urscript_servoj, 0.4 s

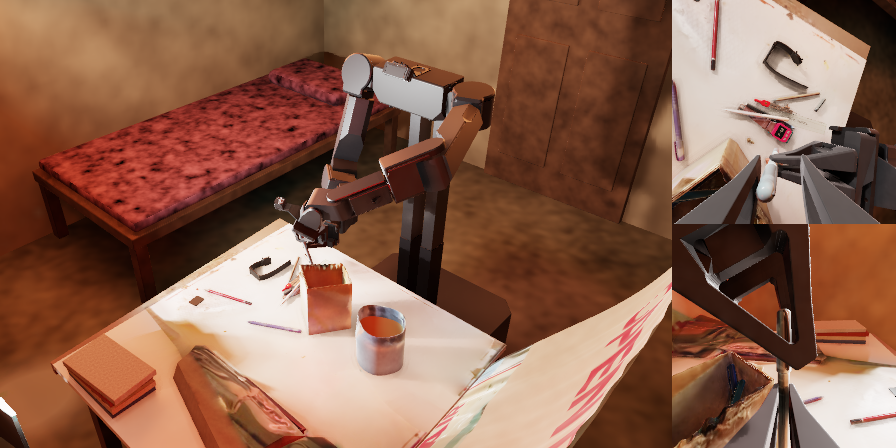R joints -20 0 46 -84 -12 -37 5, 523 29 196, 98 17 4, 17 -98 -5, 7. L joints 88 -19 -112 58 109 -35 -53, 537 25 235, -10 -50 -86, -89 -34 30, 31. Camera 1543 1059 1255, -61 -55 -56, -67 74 0
servoj([-0.3435, -0.0087, 0.8074, -1.4636, -0.2074, -0.6429, 0.0904]) # right
rq_move(236) # right
servoj([1.5431, -0.3233, -1.9482, 1.0109, 1.9110, -0.6046, -0.9172]) # left
rq_move(177) # left

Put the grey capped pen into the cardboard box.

servoj([-0.3425, -0.0120, 0.8068, -1.4625, -0.2102, -0.6468, 0.0902]) # right
rq_move(255) # right
servoj([1.5435, -0.3175, -1.9512, 1.0007, 1.9000, -0.5901, -0.9170]) # left
rq_move(255) # left
